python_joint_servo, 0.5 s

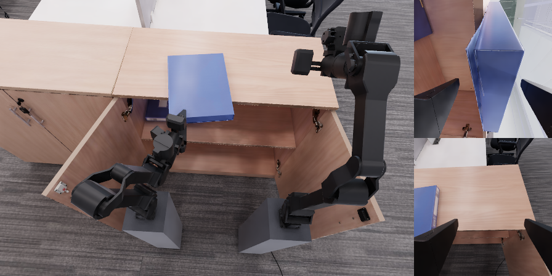R joints -1 84 112 -71 -1 1, 355 -250 673, 74 1 -67, -1 -100 -3, 86. L joints -27 72 4 62 -13 -90, 303 140 426, 97 -24 -10, 9 -4 100, 79. Camera -169 47 1152, 48 1 -88, 6 -100 2
right.servo_j([-0.011, 1.464, 1.963, -1.237, -0.018, 0.022])
right.gripper.move(0.086)
left.servo_j([-0.466, 1.257, 0.065, 1.090, -0.219, -1.575])
left.gripper.move(0.079)

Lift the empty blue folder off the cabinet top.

left.servo_j([-0.453, 1.397, 0.081, 1.250, -0.206, -1.570])
left.gripper.move(0.076)
